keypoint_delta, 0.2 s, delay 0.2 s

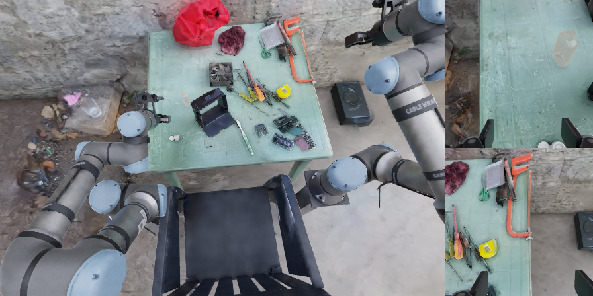R 446 669 649, -7 87 49, 99 3 10, 88. L -291 932 525, -1 84 55, 100 3 -3, 71. Camera 1094, -2 92 38, 100 2 0

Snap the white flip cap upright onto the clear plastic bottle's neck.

L549606455507498502499495509
